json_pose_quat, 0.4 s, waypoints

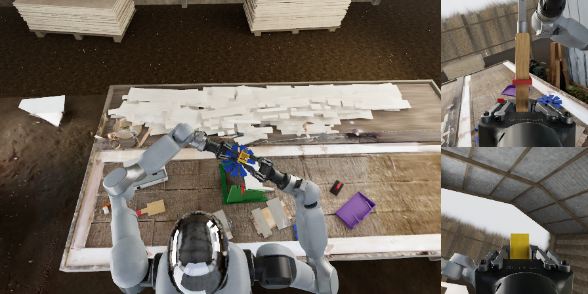R 363 -150 604, 35 85 39, 85 -46 25, 32. L 494 -172 379, -28 -91 -29, -90 36 -25, 22. Camera -109 -34 1412, 54 -3 -84, -4 -100 2
{"right": {"position": [0.363, -0.150, 0.604], "rotation": [0.366, -0.410, -0.368, -0.750], "gripper": 0.032}, "left": {"position": [0.494, -0.172, 0.379], "rotation": [0.427, 0.388, -0.704, 0.414], "gripper": 0.022}}

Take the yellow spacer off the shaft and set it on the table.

{"right": {"position": [0.369, -0.133, 0.554], "rotation": [0.348, -0.477, -0.376, -0.714], "gripper": 0.000}, "left": {"position": [0.523, -0.180, 0.370], "rotation": [0.419, 0.403, -0.693, 0.427], "gripper": 0.000}}
